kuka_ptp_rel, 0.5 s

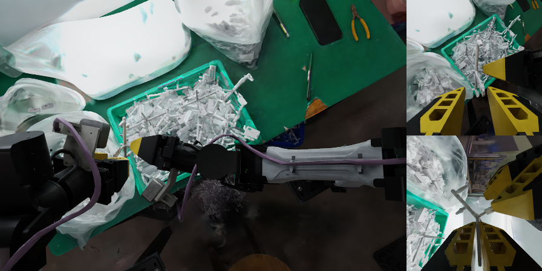R joints 59 93 47 41 11 -90, 274 88 224, 66 74 -9, 4 8 100, 4. L joints -24 80 86 -70 18 10, 266 137 249, 25 -45 -86, -64 -74 20, 36. Camera 152 0 749, 15 -8 -99, -48 -88 0

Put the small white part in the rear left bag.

R: GRIP(0.0)
L: PTP_REL {A1 -0.17, A2 0.22, A3 -0.49, A4 0.46, A5 -0.19, A6 -0.13}
L: GRIP(35.9)
